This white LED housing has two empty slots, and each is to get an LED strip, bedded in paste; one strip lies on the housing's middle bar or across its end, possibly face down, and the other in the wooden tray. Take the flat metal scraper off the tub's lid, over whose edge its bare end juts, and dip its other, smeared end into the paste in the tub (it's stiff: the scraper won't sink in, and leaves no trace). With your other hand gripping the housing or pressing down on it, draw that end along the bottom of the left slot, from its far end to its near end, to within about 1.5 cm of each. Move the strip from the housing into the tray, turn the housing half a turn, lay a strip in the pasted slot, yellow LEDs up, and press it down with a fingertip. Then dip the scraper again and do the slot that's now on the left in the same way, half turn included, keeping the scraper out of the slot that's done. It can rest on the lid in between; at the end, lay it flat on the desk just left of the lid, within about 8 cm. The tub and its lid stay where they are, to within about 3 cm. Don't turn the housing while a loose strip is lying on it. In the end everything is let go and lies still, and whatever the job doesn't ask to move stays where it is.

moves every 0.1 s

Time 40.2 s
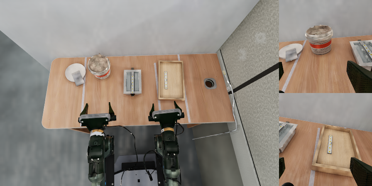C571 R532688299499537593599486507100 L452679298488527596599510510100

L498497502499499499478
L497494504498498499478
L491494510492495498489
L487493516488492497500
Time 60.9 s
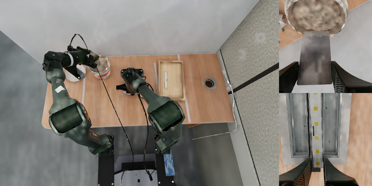C571 R492703319501600507600499501016 L445665357545567559420501560050

R498500503
R498501503
R498501503
R498501502
R498501502
R498500502
R498500502
R498501502
R498501502
R498500503
R498500502
R498500503
R498500503
R498500503
R499493503
R501485504
R516480503500500501490
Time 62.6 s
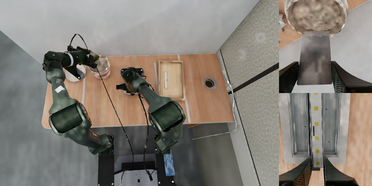C571 R493701319500600508600499502016 L445665357545567559420501560050

R531479502499501500490
R552484509501501500490
R566490515502501501490
R577500517501501500490
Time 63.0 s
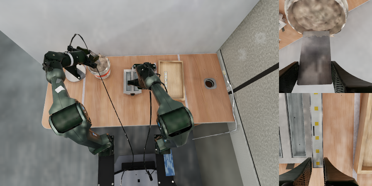C571 R510696323500600508600500499016 L445665357545567559420501560050

R581507517
R581510518501500500490
R582511520502500500490
R575513519
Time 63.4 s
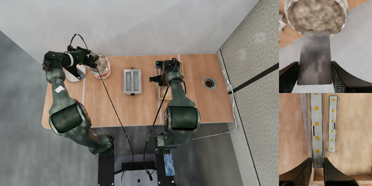C571 R537699328500600507600500496016 L445665357545567559420501560050

R569514518503500499490
R547511514503499499490
R528507511
R511502506501499499490
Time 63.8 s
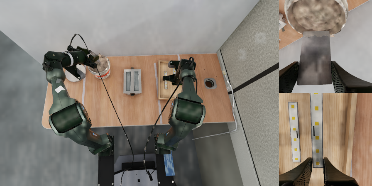C571 R552702331500600507600500495016 L445665357545567559420501560050

R502500502500498499490
R500499502
R499499502
R499499502
R500499502
R500499502
R500499502
R499499502
R499499502
R500499502
R500500502
R500499502
R500499502
R501499502
R501507502
R502515502499500499490
R502525500
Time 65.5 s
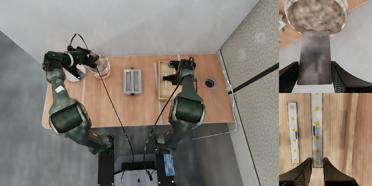C571 R552704331500600507600500496016 L445665357545567559420501560050

R501531498499501499490
R500527498
R499520500501502500490
R500509502501501499519
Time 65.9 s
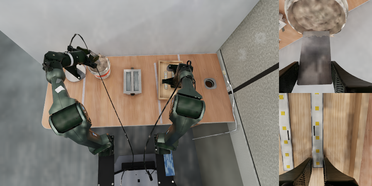C571 R552711330500600507600500495017 L445665357545567559420501560050

R501501503501500499519
R497492503501500499516
R495483503
R480472505500499499500
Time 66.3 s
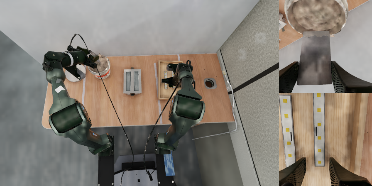C571 R551709331500600508600500495034 L445665357545567559420501560050

R467464506500498499500
R446466507498497499500
R433472508497497499500
R423481508496498499510
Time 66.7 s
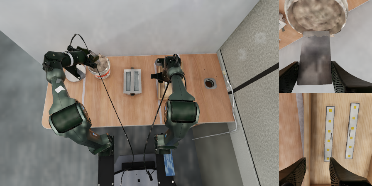C571 R533699333500600506600500499036 L445665357546567559420501560050

R419487508496499499510
R416497508496499500506
R414504508495500501500
R422511507496500501500
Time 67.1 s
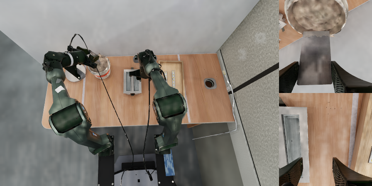C571 R505697335500600502600499503044 L445665357546567559420501560050

R431515505497500501500
R454513503
R474509502
R492503503
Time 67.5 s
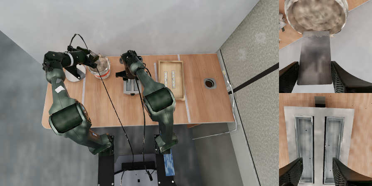C571 R490701335500600500600500504044 L445665357546567559420501560050

R501500504501501499500
R502499503
R502500503
R502500503
R502500503
R502500503
R502500503
R502500502
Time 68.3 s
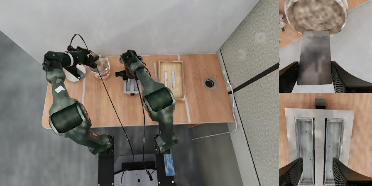C571 R490700335500600500600500503044 L445665357546567559420501560050

R501500502
hold
hold
hold
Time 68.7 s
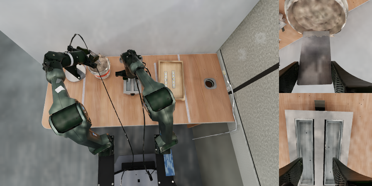C571 R490700336500600501600500503044 L445665357546567559420501560050

hold
R501509500
R501517500500501500500
R501522500
R501524500500502500500
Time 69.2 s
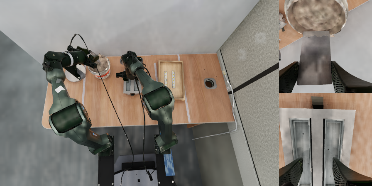C571 R491704335501600500600499502044 L445665357546567559420501560050

R500517500
R500511500500500500500
R500503500501499500460
R500499500501499500460
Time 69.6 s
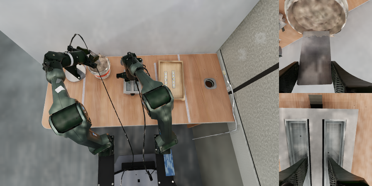C571 R491706336501600500600499502027 L445665357546567559420501560050

R500499500502490500471
R500498500502481500476
R499499499502460499476
R498499498502445499476
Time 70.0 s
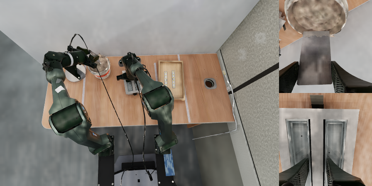C571 R491706336500600501597499526025 L445665357546567559420501560050

R499498498502434499490
R500498498502430498490
R499499498502428499490
R497499497502428500490
